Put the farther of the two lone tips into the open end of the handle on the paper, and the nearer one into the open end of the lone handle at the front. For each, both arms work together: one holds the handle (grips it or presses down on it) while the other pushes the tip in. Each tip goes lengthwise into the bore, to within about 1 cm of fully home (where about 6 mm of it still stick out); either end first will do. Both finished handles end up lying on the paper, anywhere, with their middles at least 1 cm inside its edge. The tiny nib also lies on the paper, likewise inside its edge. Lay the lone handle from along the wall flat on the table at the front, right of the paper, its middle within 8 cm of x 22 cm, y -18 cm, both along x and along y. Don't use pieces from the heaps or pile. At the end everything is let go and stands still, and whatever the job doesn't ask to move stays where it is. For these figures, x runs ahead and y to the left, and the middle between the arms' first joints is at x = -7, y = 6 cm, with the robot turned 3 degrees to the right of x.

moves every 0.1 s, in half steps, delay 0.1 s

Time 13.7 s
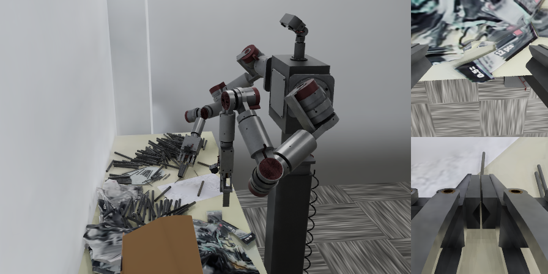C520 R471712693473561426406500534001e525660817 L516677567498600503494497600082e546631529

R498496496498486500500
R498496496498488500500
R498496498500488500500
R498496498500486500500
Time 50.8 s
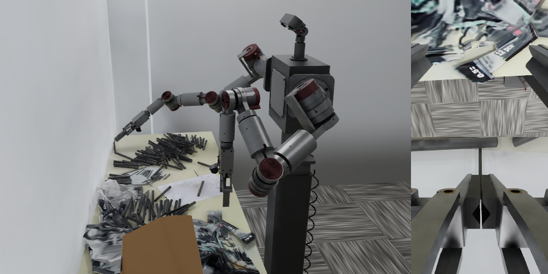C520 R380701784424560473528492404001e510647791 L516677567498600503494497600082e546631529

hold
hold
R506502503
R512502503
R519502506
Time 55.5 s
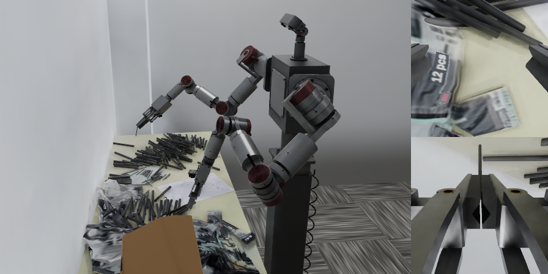C520 R410684788429562466554517418001e525660795 L485704617465591521533491594082e543645545

L502530667511546533500e509536547
L522520669511548531500e511534545
L541508661511548527500e514532542
L551500644513542526500e514528536
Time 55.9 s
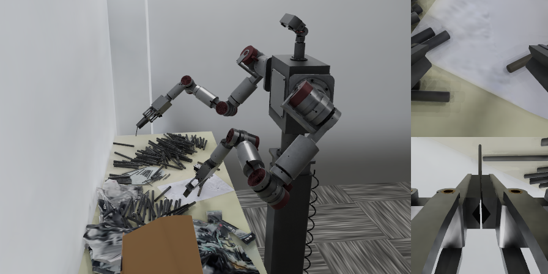C520 R410684788429562466554517418001e525660795 L487708652456579542565496576082e545652554

L556496619512536521500e513522528
L549496588508528515500e510516521
L531496552505516507500e504508515
L512500519e501504506
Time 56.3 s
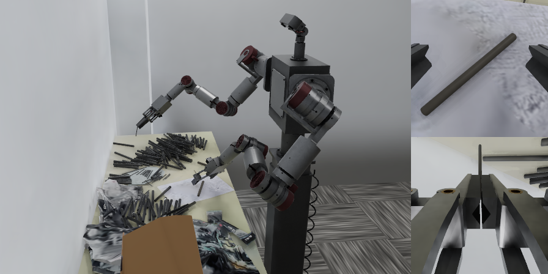C520 R410684788429562466554517418001e525660795 L496707671457571556579500561082e547655559

L502500504
hold
hold
hold
L500500500500500500481
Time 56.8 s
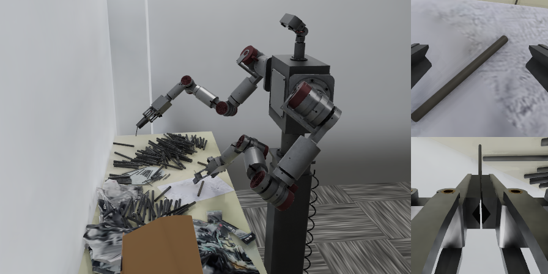C520 R410684788429562466554518418001e525660795 L496707671457571556579500561082e547656559

L500500500500500500481
L500502502500500500468
L498502504500500500480
L498502502500500500469
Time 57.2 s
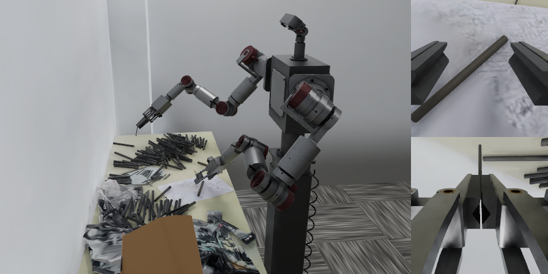C520 R410684788429562466554518418001e525660795 L496707671457571556579500561046e547656559

L498500502500500502480
L498502502500500502471
L498502504500502500481
L498504502500502500480
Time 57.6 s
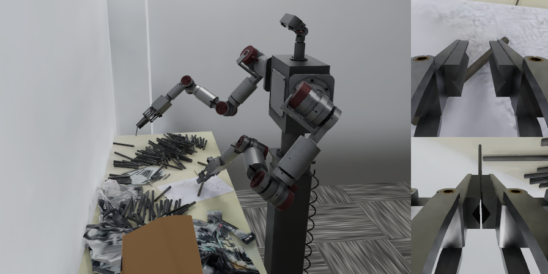C520 R410684788429562466554518418001e525660795 L496708672457571556580500561009e547656560

L496504502500500500491
hold
L500502500
L500504500
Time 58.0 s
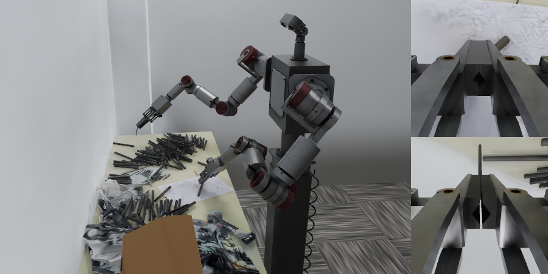C520 R410684788429562466554518418001e525660795 L495708672457571556580500560000e547656560

L500506500
L500506500
L500506500
L500504500
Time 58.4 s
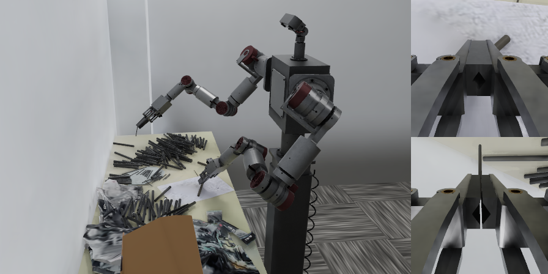C520 R410684788429562466554518418001e525660795 L495709672457571556580500560000e547656560

L500504500
L500504500
L500506500
L500506500
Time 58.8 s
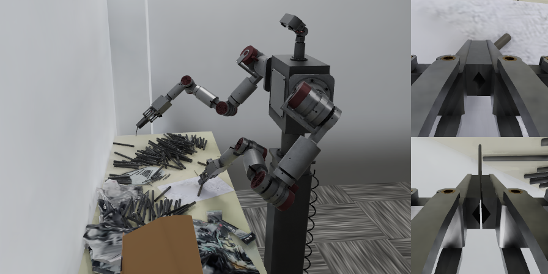C520 R410684788429562466554518418001e525660795 L495710672457571556580500560000e548656560

L500506500
L500506500
L500504500
L500504500
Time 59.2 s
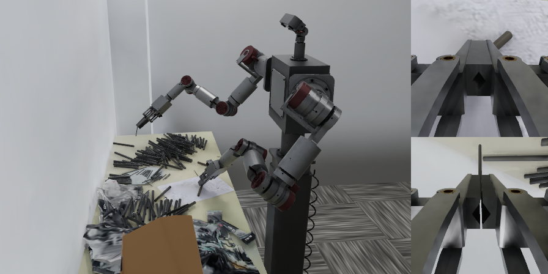C520 R410684788429562466554518418001e525660795 L495711672457570556580500560000e548657560

L500504500
L500506500
L500506500
L500500500
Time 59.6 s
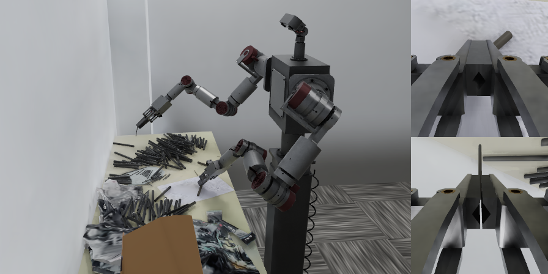C520 R410684788429562466554518418001e525660795 L495711673457570557580500560000e548657560

hold
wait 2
L500504500
hold
hold
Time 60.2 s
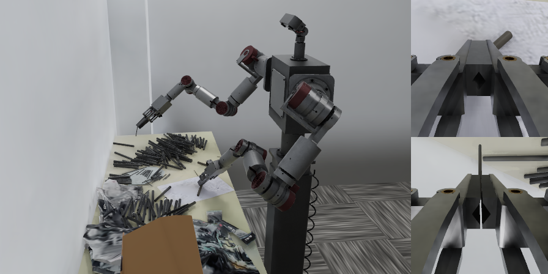C520 R410684788429562466554518418001e525660795 L495711673457570557580500560000e548657560

L500504500
L500504500
hold
hold
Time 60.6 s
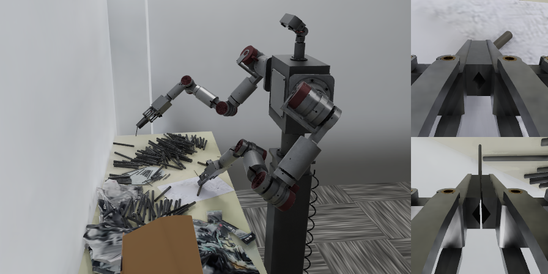C520 R410684788429562466554518418001e525660795 L495711673457570557580500560000e548657560

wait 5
R500500498502498500499e498500500
R499496494506494503499e500500502
R497488490511490507499e502500504
R496484485517486512499e502502504
R494480479523480514499e504502504
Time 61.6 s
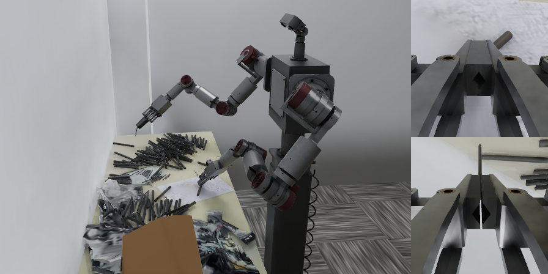C520 R410682786428561466559526424001e525660796 L495711673457570557580500560000e548657560

R495478471526476517499e501502508
R496474465532472519499e503504508
R496472459536468522499e505504511
R499472452537464526500e505504513
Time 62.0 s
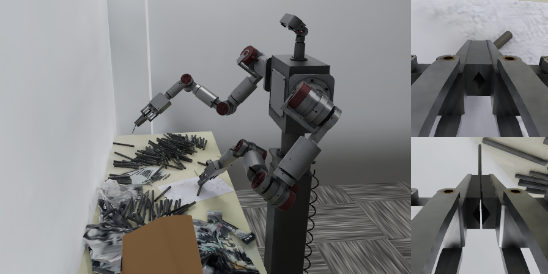C520 R409677778427559465567551446001e526661797 L495711673457570557580500560000e548657560

R504472444541462529500e507506513
R509476437545458529500e507504513
R514480429547454529500e504504517
R520484424547454531500e506504519
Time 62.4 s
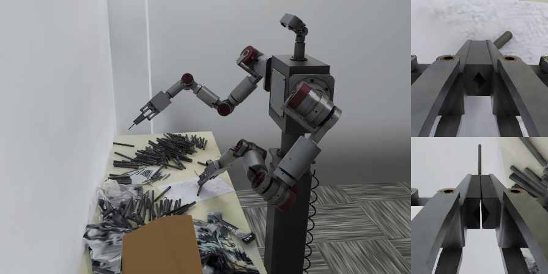C520 R411672765427555460563577489001e527662800 L495711673457570557580500560000e548657560

R529490419549450531500e508506519
R537500413549448531500e508504519
R545506412547446533500e510506521
R554514409547444533500e510504523
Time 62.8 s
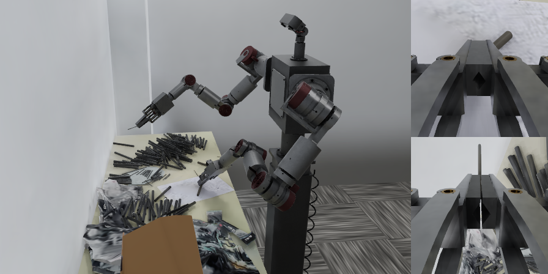C520 R418670747430553452536584540001e528663804 L495711673457570557580500560000e548657560

R564524410547444533500e510504523
R572530413545444533500e510504523
R579538418543444531500e509502525 L500504498
R587546421541442530500e509502525
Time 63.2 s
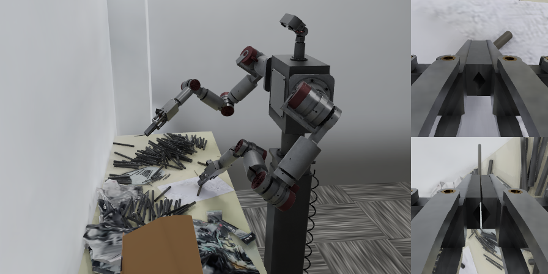C520 R433676728439555443491567573001e531664809 L495711673457570557580500560000e548657560

R592550427539442530500e509502525
R599554436535444528500e509500527
R602558444531444525500e509500527
R604562453530446525500e509500525
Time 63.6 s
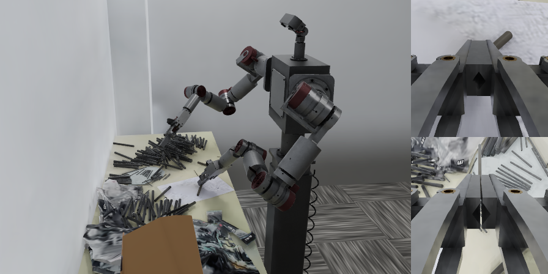C520 R453687713453560435446539575001e532664814 L495711673457570557580500560000e548657560

R605560461526448523500e509498525
R606558469522450520500e510498523
R601556477520454518500e508498521
R598554482518456516500e506498521
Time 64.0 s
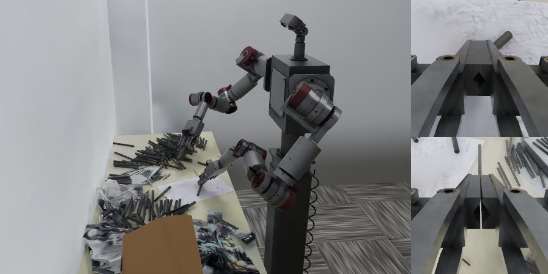C520 R475700706468565431417516554001e534664819 L495711673457570557580500560000e548657560

R592548488515460514500e506496519
R581542495511466511500e506496519
R573536498509470509500e506498517
R560530500507474507500e505498513
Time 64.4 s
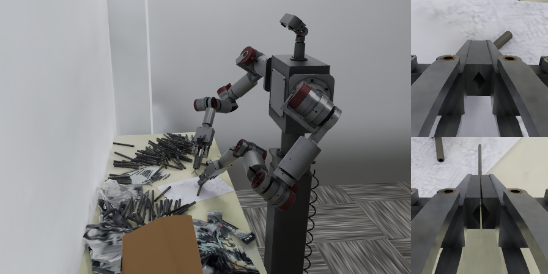C520 R493709704480569430405503530001e535663822 L495711673457570557580500560000e548657560

R548524501505480507500e503498510
R536518502504486504500e503498508
R520510502502492502500e502500504
R508504501e500500500
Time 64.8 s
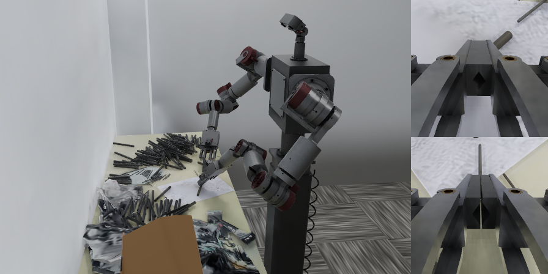C520 R500712704486570430402500520001e536663824 L495711673457570557580500560000e548657560

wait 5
R498500498
hold
R500500496
R500500496
R498500496
R496500496
hold
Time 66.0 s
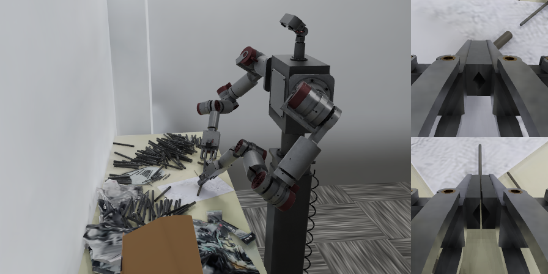C520 R500713704486570430402499519001e536663824 L495711673457570557580500560000e548657560

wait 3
R500500498
R500500496
R499498494
R499498494
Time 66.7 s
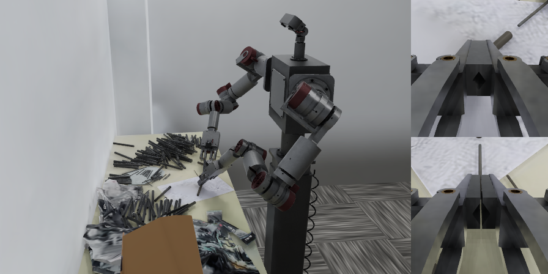C520 R500712703486570430402499519001e536663823 L495711673457570557580500560000e548657560

R501500494
R500500496
R500500496
R498500496
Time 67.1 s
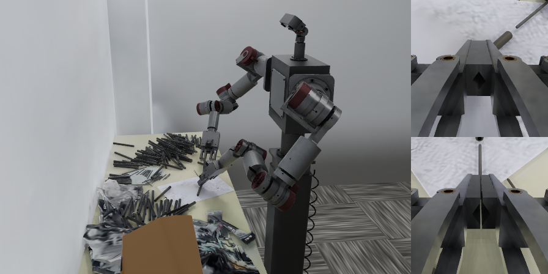C520 R500712702486570430402499519001e535663822 L495711673457570557580500560000e548657560

R499500494
R501500494
hold
hold
